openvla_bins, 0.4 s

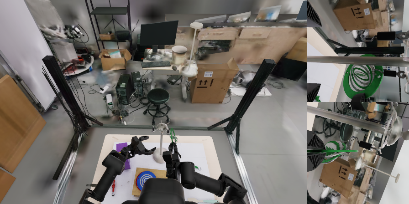R 135 291 1072, 12 -55 83, 94 -22 -28, 4. L 4 293 1146, 83 -19 53, 52 61 -60, 94. Camera 1256, -1 -71 -71

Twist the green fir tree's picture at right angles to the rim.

123 130 129 126 127 125 0 128 128 128 128 128 128 255
